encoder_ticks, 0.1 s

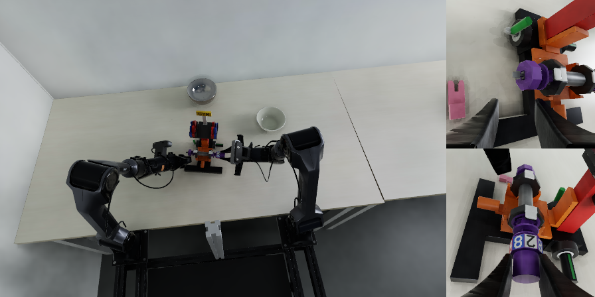R joints 14 118 -37 -67 -56 -4, 316 -65 58, 30 82 -49, 94 -18 29, 22. L joints -21 103 -33 55 -28 -75, 312 97 54, 43 -57 -70, -24 -82 53, 32. Camera -156 -33 998, 47 -3 -88, -9 -100 -1
2203,3391,1626,1286,1407,2002,22,1807,3224,1675,2674,1726,1197,32

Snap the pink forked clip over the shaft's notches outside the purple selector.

2203,3391,1626,1286,1407,2002,0,1732,3198,1706,2342,1795,1493,31
